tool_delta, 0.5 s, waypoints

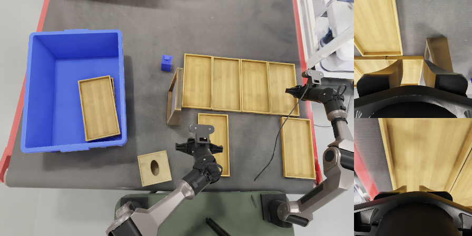R 629 885 378, -1 90 43, -100 -3 4, 21. L 137 790 123, 0 87 50, -100 -2 4, 29. Camera 952, 8 96 25, 100 -8 0

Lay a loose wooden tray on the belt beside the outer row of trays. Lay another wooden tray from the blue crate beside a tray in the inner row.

R525535477503499500501 L470560462500497499506
